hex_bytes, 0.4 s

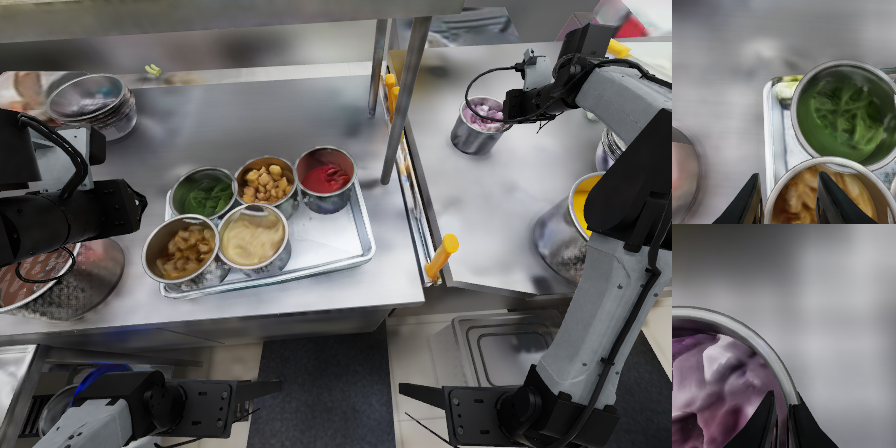R 399 469 546, -5 77 63, 100 1 6, 9. L -309 343 219, -12 76 64, 98 0 18, 32. Camera 551, -1 88 47, 100 1 0

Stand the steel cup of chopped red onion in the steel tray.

7505E54CC89085776EFFF800800800800800800AC3
